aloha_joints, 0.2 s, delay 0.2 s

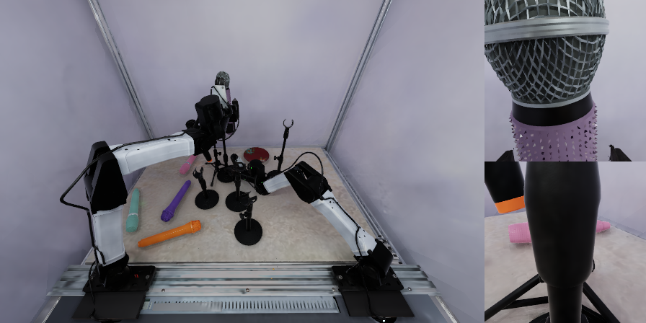R joints 39 157 102 52 -21 -2, 487 86 56, 48 87 -4, 87 -48 1, 14. L joints -46 112 101 21 -40 5, 476 64 420, 98 -11 14, -11 -99 3, 60. Camera -167 3 662, 76 0 -65, 0 -100 0
[-0.811, 1.946, 1.761, 0.366, -0.690, 0.079, 0.64, 0.675, 2.735, 1.789, 0.899, -0.373, -0.038, 0.15]

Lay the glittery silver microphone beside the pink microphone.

[-0.815, 1.941, 1.679, 0.422, -0.688, 0.079, 0.65, 0.675, 2.733, 1.789, 0.895, -0.373, -0.038, 0.00]
